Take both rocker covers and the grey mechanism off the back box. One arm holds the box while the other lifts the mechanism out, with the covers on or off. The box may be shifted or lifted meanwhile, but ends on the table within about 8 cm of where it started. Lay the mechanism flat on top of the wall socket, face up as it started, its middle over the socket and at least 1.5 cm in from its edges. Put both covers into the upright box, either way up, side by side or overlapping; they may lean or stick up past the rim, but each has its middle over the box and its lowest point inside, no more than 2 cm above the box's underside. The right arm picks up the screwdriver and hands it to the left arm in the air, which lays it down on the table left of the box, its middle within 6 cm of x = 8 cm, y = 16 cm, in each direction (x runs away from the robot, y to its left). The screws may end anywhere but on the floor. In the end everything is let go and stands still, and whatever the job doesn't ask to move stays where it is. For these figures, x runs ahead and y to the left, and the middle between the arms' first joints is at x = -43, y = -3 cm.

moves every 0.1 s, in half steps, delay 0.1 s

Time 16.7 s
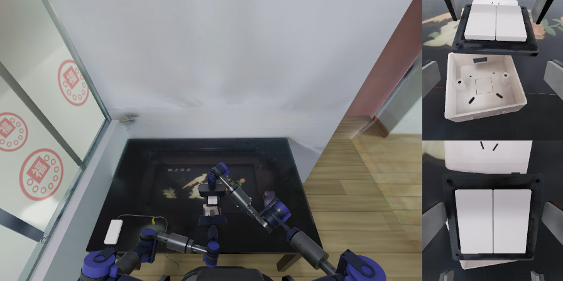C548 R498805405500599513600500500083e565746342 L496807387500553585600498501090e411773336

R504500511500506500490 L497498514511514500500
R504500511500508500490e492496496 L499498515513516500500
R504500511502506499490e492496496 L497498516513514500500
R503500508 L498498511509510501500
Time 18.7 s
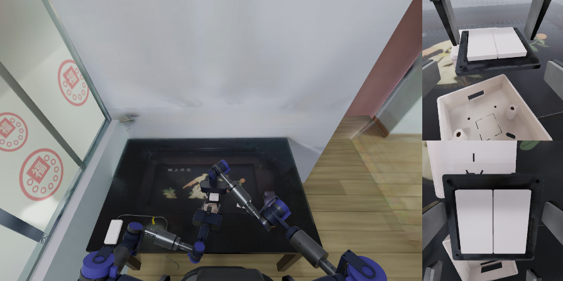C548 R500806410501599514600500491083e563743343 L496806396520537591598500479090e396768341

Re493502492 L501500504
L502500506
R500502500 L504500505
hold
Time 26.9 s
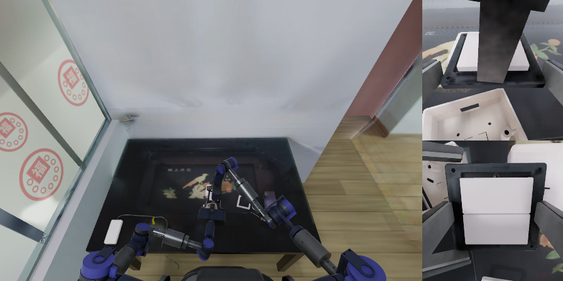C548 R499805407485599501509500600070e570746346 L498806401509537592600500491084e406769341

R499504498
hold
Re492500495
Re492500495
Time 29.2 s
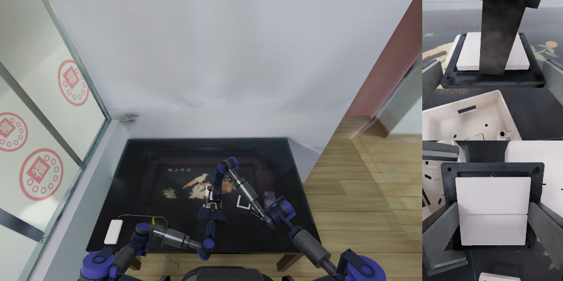C548 R501804408487599502509499600059e570746345 L499805401509536593600500490084e406769341

R497494499 L498504501
R499494498 L498504501
R499492496 L497504499
R500494500
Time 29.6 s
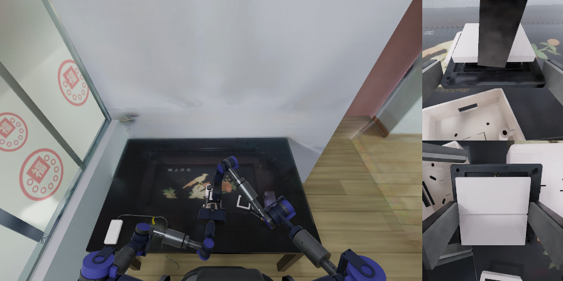C548 R500802407486599501508500600059e569745345 L499806401509537592600500490084e406769341

R498496501
R498496501e490496495
R500494500
R500494500
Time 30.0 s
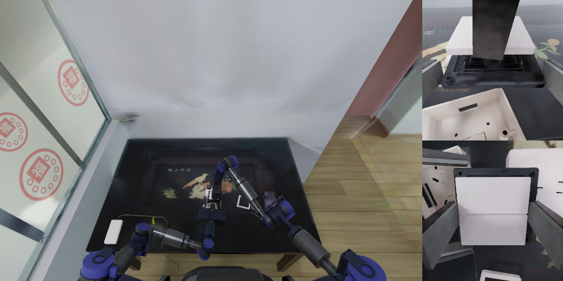C548 R499800407485599501508500600059e569745345 L499806401509537592600500490084e406769341

R500496500
R500496500
hold
hold
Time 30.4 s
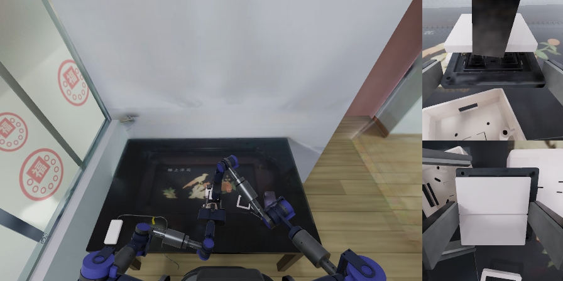C548 R499800407485599501508500600059e569745345 L499806401509537592600500491084e406769341

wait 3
R509490501 L500500506
R515480501 L498500511
R516478498 L496498512
R515484499 L497498510
R513486500 L497500510
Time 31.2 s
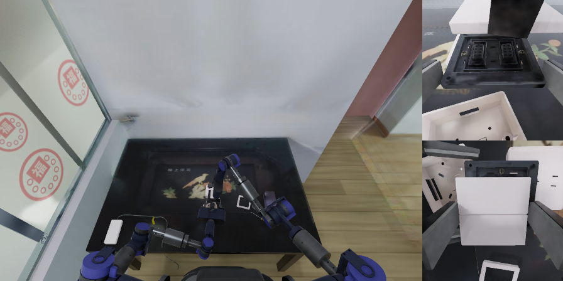C548 R502795407485599501508500600059e570745346 L498806402509537592600500490084e405769341

R516482498 L498500511
R518478498 L496500512
R516480498 L496500512
R516480498 L496498512
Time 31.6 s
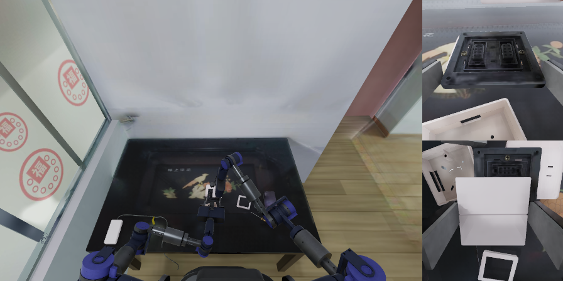C548 R506791406486599502508500600059e572746346 L498806405509537592600500490084e405768342

R517480500 L498498511
R517480500 L498500511
R516480498 L498500511
R516480498 L496500512
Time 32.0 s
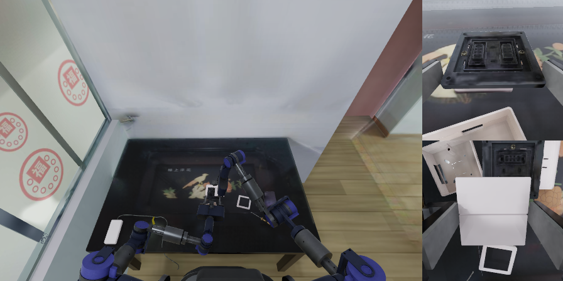C548 R509786406486599502508500600059e573746347 L497806407509537592600500490084e404767343

R517480500 L496500512
R519478499 L498498511
R516480498 L497498510
R516482498e497498499 L497500510
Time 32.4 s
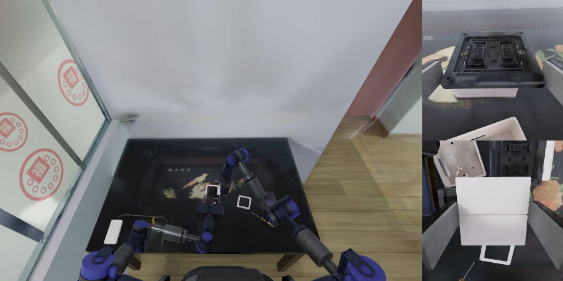C548 R513782405486599501508500600059e575746348 L497806410509537592600500490084e403766343

R516482498e495498498 L498500511
R513482500 L497500510
R513484500 L496500508
R513486500 L498500507
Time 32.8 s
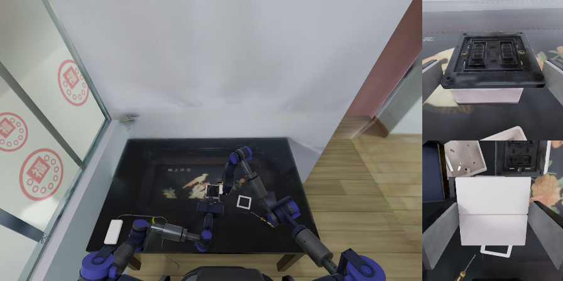C548 R516779405485599501508500600059e575746348 L496806412509537592600500490084e403766344

R506492500 L499500504
R506494500 L499500504
R508490499 L498498507
R508490499 L498498507
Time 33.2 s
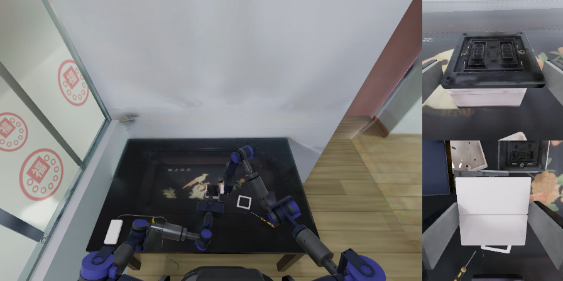C548 R518777405486599501508500600059e576746349 L496806413509537592600500490084e402766344

R508490499 L498500505
R509492501 L498500505
R507492502 L498500505
R504494501e492498496 L499500504
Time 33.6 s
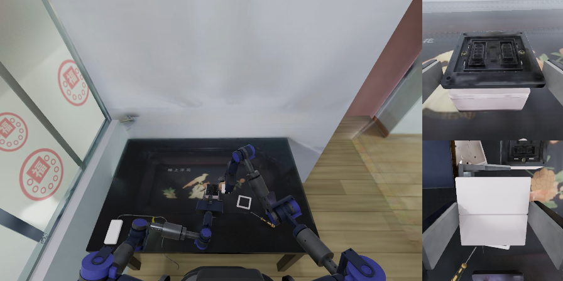C548 R519775405486599501508500600059e576746349 L495806414509537592600500490084e402765345

R504494499e490498495 L499500504
R504494499 L499500504
R504498499
L499502503
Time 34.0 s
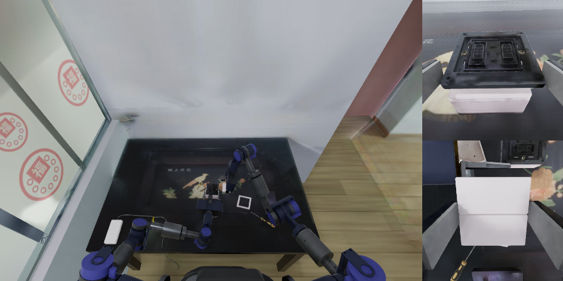C548 R520773405485599502508500600059e576745349 L495806415509537592600500490084e402765345

L499502503
L499504503
L499504503
L499504503
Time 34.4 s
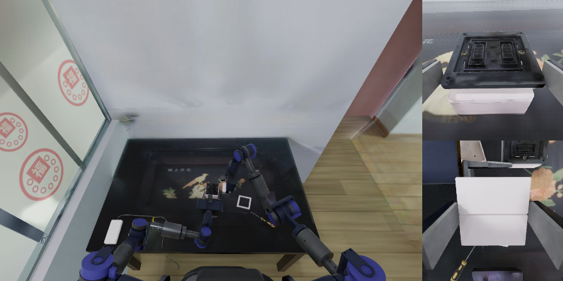C548 R520773405485599501508500600059e576745349 L495806415509537592600500490084e402765345

L499504503
L499504503
L501504502
L501504502
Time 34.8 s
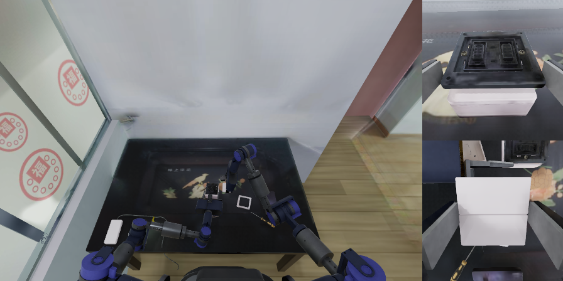C548 R520773405485599501508500600059e576746349 L495807416509537592600500491084e402765345

L500504500
Re490498495 L500506500
Re490498495 L500506500
hold
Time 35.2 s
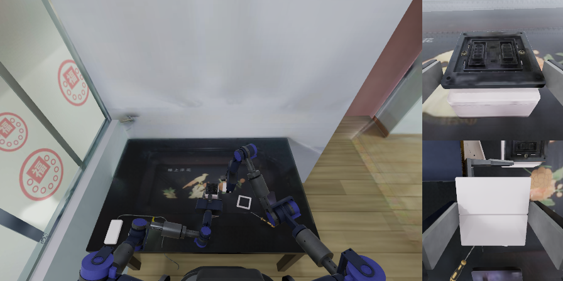C548 R521773405486599502508500600059e575746349 L495808416509537592600500491084e402765345

hold
hold
hold
L500500500500500500514
L500500500500500500506
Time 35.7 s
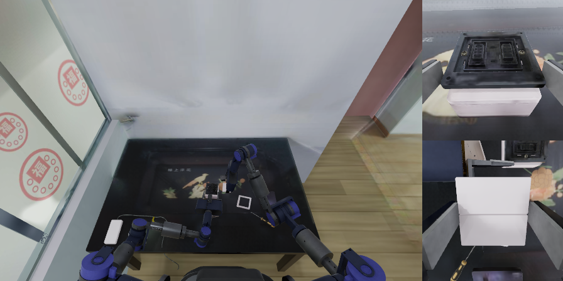C548 R520773405485599501508500600059e575746348 L495808416509537592600500491088e402765345

hold
hold
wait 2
R492508496499496503490 L498498490
R485514493498494507490 L498496477
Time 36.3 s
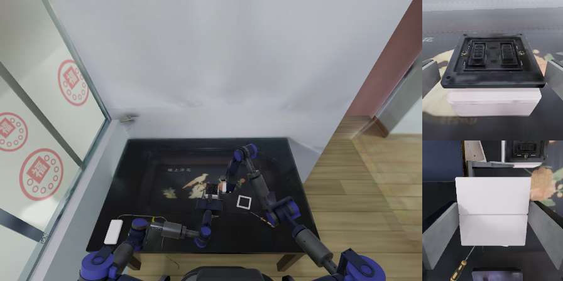C548 R520774405485599501507500600059e575746348 L495808416509537592600500490090e402765345

R482518492498496507490 L497496474
R482518492500496506490 L497496475
R482518492501494508490 L497498475
R484518491499494509490 L496498476
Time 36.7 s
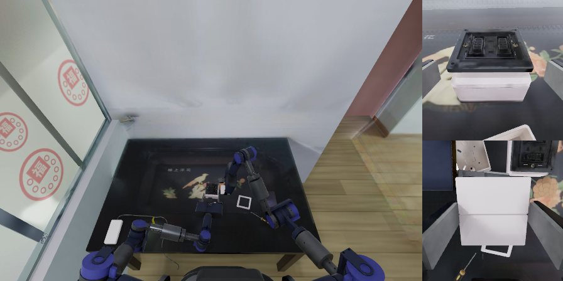C548 R516778403480598500503501600059e575749346 L495807410509537592600499490090e400766343

R483518489498494507490 L490496478494502502500
R481518490500494506490 L484496480491506503500
R482518492500496506490 L480498486491508503500
R484518491498496507490 L476498492488510502500
